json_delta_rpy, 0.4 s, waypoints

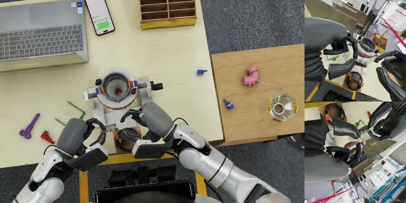R 283 20 254, 7 95 -32, 98 0 22, 18, tips 66 98 112, 64 117 141, 46 91 76, 21 106 83, 1 113 79. L 273 77 231, 11 -79 -60, -99 0 -17, 5, tips 58 -116 84, 55 -127 120, 32 -104 59, 13 -114 66, -8 -116 61. Camera 140 -43 1233, 20 -2 -98, -12 -99 0

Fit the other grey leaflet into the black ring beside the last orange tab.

{"right": {"position": {"x": 0.3, "y": -5.8, "z": -16.9}, "rotation": {"roll": -0.1, "pitch": 1.4, "yaw": 1.0}, "grip": 0.23, "thumb": {"thumb_x": -0.1, "thumb_y": 0.1, "thumb_z": -0.3}, "index": {"index_x": -0.2, "index_y": -0.5, "index_z": -0.3}, "middle": {"middle_x": 0.0, "middle_y": 0.0, "middle_z": -0.1}}, "left": {"position": {"x": -2.8, "y": -4.1, "z": -11.8}, "rotation": {"roll": 2.1, "pitch": -0.5, "yaw": 1.0}, "grip": 0.00, "thumb": {"thumb_x": 0.0, "thumb_y": 0.1, "thumb_z": 0.4}, "index": {"index_x": 0.0, "index_y": 0.1, "index_z": 0.0}}}
